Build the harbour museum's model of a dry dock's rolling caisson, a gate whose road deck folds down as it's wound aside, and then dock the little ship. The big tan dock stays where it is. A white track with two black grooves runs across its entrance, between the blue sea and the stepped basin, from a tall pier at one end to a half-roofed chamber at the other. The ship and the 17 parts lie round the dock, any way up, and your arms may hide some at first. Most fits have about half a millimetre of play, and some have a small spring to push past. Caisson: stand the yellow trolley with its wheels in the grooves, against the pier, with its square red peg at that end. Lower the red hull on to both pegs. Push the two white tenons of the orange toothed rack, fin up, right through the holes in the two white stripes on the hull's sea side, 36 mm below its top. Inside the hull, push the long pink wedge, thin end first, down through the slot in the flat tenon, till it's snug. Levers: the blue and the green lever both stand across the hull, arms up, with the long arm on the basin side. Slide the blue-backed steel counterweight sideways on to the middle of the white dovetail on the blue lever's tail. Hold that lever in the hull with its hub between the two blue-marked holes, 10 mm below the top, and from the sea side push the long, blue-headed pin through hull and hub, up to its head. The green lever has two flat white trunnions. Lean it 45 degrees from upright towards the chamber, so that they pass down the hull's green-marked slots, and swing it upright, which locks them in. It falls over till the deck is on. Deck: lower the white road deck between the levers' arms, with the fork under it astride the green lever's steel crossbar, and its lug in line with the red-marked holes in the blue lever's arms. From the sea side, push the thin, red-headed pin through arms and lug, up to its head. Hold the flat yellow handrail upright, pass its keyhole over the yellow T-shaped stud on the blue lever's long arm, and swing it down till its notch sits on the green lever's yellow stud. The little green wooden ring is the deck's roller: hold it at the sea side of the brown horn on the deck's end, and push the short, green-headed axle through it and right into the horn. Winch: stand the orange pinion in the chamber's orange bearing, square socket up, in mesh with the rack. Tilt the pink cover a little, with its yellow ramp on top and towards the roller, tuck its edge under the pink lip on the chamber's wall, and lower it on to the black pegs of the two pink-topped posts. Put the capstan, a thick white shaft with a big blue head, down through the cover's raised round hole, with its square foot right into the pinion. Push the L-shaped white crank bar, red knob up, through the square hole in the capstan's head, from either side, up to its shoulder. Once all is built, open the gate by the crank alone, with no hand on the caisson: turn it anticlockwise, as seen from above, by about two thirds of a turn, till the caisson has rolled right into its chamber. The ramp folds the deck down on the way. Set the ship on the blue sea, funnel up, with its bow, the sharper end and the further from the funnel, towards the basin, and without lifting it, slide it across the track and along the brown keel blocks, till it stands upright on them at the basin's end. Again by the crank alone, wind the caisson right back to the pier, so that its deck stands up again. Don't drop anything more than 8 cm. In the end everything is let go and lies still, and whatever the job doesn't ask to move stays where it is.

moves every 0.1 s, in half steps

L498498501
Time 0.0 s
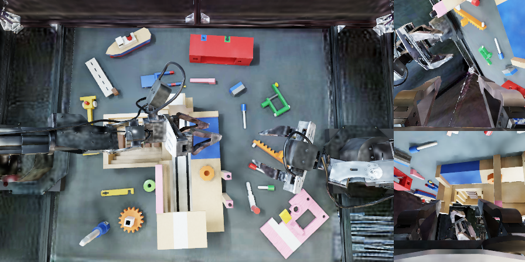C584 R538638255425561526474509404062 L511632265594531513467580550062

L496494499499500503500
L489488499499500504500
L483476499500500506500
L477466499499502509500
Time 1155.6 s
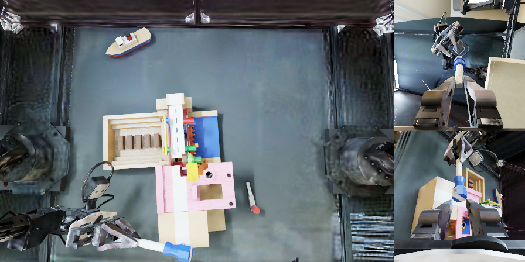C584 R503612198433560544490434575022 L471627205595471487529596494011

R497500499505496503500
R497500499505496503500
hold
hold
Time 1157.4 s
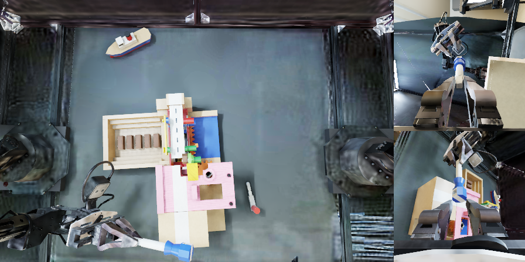C584 R503612198432559544489432573022 L471627205595471487528596495011

R492504507498500501526
R487508513496500501526
R487508513498500501515
R488512515
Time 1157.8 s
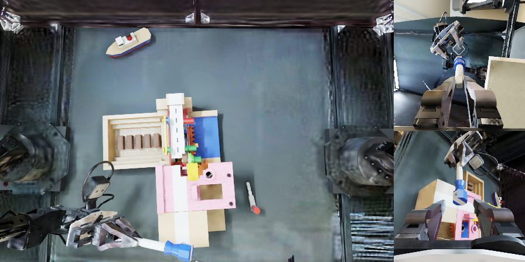C584 R502613198431559543488433573047 L471627205595471487528596495011

R489516516
R489520516
R491518516
R492518515
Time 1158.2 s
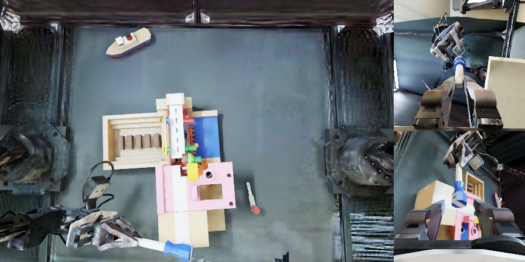C584 R500613199431559543489433574047 L471627205595471487528596495011

R492518515
R494516513
R498512513
R499512511
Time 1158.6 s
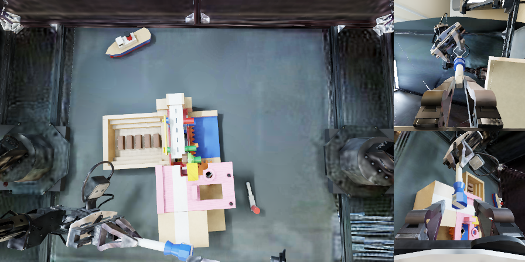C584 R499614199431559543488433573047 L471627205595471487528596495011

R501510510
R501510510
R501510510
R501510510
R500508506
R499504504
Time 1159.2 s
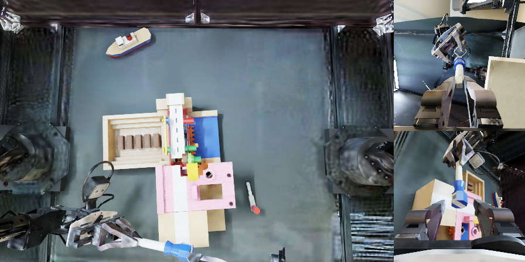C584 R499615200432559543489433573047 L471627205595471487528596495011

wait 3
R495506504
R492508507
R489510510
R488510508
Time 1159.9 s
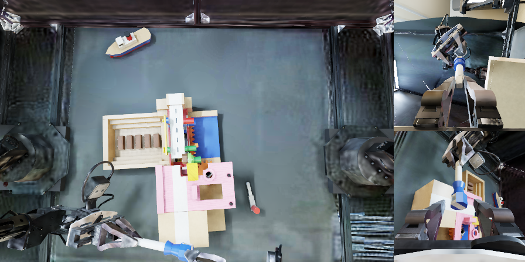C584 R498617201432559543489433573047 L471627205595471487528596495011

R489512510
R490510508
R490510508
R488508508
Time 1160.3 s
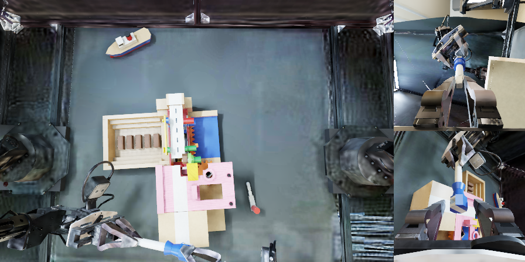C584 R496618202432559543489433573047 L471627205595471487528596495011

R490508508
R490508508
R494508506
R493506504
